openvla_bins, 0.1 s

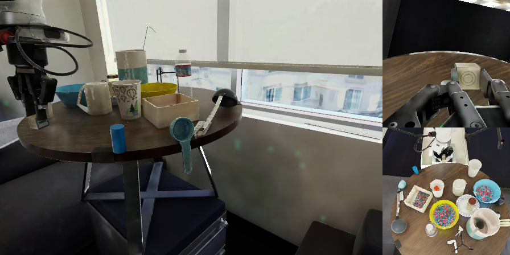R -374 -31 549, -3 97 24, -92 -12 37, 31. Camera 234, -3 -93 -36

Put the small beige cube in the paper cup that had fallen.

120 114 136 131 130 128 0
